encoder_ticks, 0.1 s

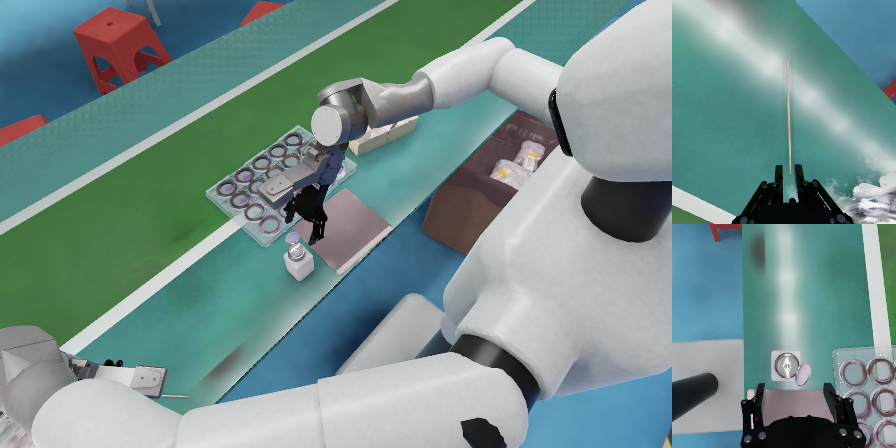R joints 81 15 -90 -86 48 56 35, 400 113 158, 2 43 -90, 100 -3 1, 69. L joints -87 54 125 -37 23 -61 -32, 439 574 44, 0 0 -100, -66 75 0, 14. Camera 67 351 821, 37 -38 -85, -72 -70 0
2969,2222,1027,1069,2596,2689,2448,69,1062,2666,3474,1630,2307,1351,1679,14

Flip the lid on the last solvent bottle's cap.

2954,2222,1028,1065,2597,2689,2432,70,1062,2666,3474,1630,2307,1351,1679,14
